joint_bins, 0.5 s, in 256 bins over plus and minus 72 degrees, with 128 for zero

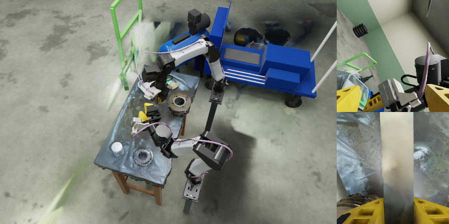R joints 42 112 103 -67 -9 -30, 303 -3 159, 8 29 -95, 95 -30 -1, 26. L joints -15 72 20 64 30 -72, 318 143 260, 70 -69 18, -40 -17 90, 65. Camera 9 727 1187, 17 -54 -82, -95 -30 0

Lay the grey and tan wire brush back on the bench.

126 139 123 146 133 142 0 128 128 128 128 128 128 179
